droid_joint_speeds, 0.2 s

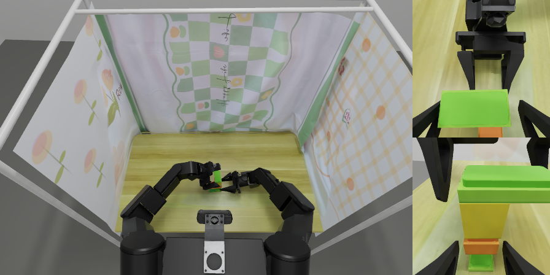R joints -41 23 59 -52 -2 62 -37, 416 -40 51, -10 96 -24, 99 11 0, 47. L joints 35 -19 -45 80 41 -46 -51, 425 -13 111, 9 -70 -71, -99 -12 -1, 79. Camera -99 4 1249, 56 3 -83, 2 -100 -2

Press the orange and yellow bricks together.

[0.00, -0.01, 0.01, 0.02, 0.02, -0.01, 0.00, 0.51, -0.02, -0.01, 0.00, 0.01, -0.02, 0.00, 0.01, 0.19]
